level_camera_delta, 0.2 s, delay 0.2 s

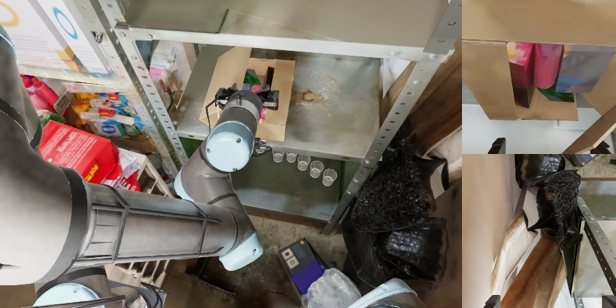R 424 323 225, 10 88 46, -98 0 22, 88. L -8 586 512, 12 50 85, -99 0 14, 76. Camera 744, -9 87 49, 100 10 0

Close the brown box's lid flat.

L572552484500500500499
